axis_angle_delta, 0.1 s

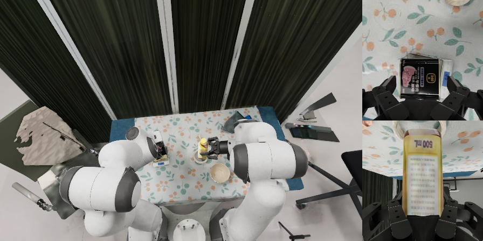R 372 -67 139, 8 92 -39, -100 9 1, 54. L 373 200 114, 18 -23 -95, -93 -36 -9, 85. Camera -116 24 1233, 53 3 -85, 3 -100 -2

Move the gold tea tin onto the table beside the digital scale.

right position: 0.6 0.4 1.2; rotation: 0.99 -0.17 0.01 3.1; gripper: 1.4
left position: 0.0 0.2 -0.1; rotation: 0.58 -0.60 0.55 0.4
